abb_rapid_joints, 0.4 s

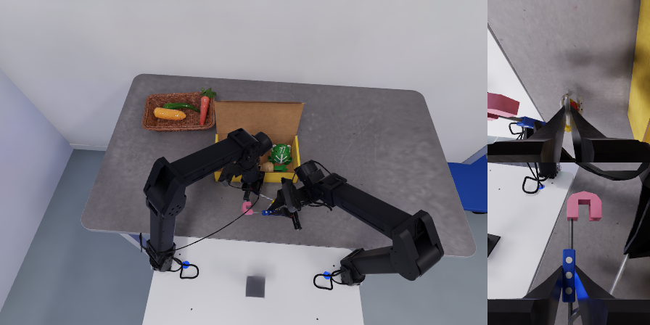R joints 35 79 46 -34 -45 -59, 161 -38 101, -20 73 -65, 97 24 -3, 14. L joints -45 108 89 -69 20 -124, 223 8 108, -23 -29 -93, 96 -20 -17, 5. Camera -160 45 957, 50 2 -86, 7 -100 2
T_ROB_R: MoveAbsJ [35.3,78.9,46.0,-33.6,-45.0,-58.7], vmax, fine, tool0;
T_ROB_R: g_MoveTo 13.8;
T_ROB_L: MoveAbsJ [-44.9,107.7,89.0,-68.6,20.3,-123.5], vmax, fine, tool0;
T_ROB_L: g_MoveTo 4.6;

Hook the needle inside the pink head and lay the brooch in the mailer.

T_ROB_R: MoveAbsJ [35.3,78.9,46.0,-33.6,-44.9,-58.9], vmax, fine, tool0;
T_ROB_R: g_MoveTo 0.0;
T_ROB_L: MoveAbsJ [-49.7,105.9,90.9,-71.4,12.7,-135.0], vmax, fine, tool0;
T_ROB_L: g_MoveTo 0.0;
